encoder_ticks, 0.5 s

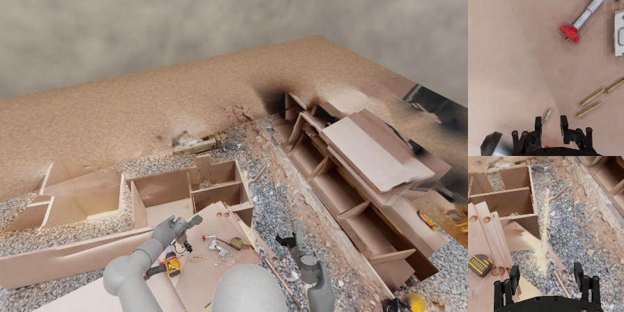R joints -9 17 0 -126 24 60 -7, 462 -226 304, 81 11 -58, 13 -99 0, 70. L joints -70 36 104 -58 -71 54 -15, 490 287 101, 7 -2 -100, -56 -83 -2, 25. Camera -66 48 1403, 69 -2 -72, 0 -100 2
1942,2238,2053,611,2323,2732,1974,70,1248,2459,3237,1387,1239,2663,1880,25

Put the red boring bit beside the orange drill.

1942,2238,2053,611,2323,2732,1974,70,1341,2472,3027,1353,923,2715,2285,44
